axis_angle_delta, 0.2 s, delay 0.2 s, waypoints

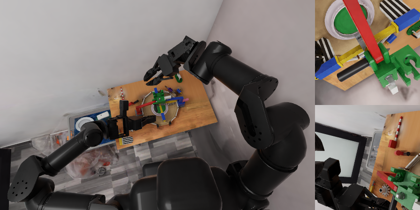R 470 55 322, -12 75 -65, -95 -29 -15, 14. L 352 53 109, 19 -84 -50, -48 -53 70, 2. Camera 163 52 908, 31 -4 -95, -15 -99 -1

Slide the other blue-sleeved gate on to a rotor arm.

right position: 0.0 0.0 0.1; rotation: 0.03 -0.98 0.18 0.1; gripper: 1.5
left position: -0.1 -0.2 0.7; rotation: 0.71 -0.71 -0.06 8.6; gripper: 0.1
